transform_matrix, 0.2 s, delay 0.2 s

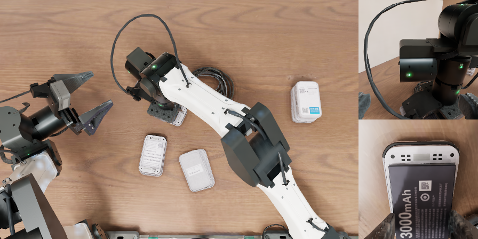R 350 78 34, 7 -5 -100, 91 -41 8, 47. L 322 227 226, 57 -82 0, -82 -57 2, 75. Camera 26 38 890, 33 2 -95, 0 -100 -2
right matrix: 0.413 0.908 0.068 0.350 0.911 -0.411 -0.049 0.078 -0.016 0.082 -0.997 0.034; gripper: 0.047
left matrix: 0.021 -0.820 0.572 0.322 0.013 -0.571 -0.821 0.227 1.000 0.024 -0.002 0.226; gripper: 0.075

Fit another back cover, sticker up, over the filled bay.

right matrix: 0.414 0.907 0.078 0.350 0.910 -0.412 -0.039 0.080 -0.004 0.087 -0.996 0.040; gripper: 0.062
left matrix: 0.021 -0.820 0.572 0.322 0.013 -0.571 -0.821 0.227 1.000 0.025 -0.002 0.226; gripper: 0.076
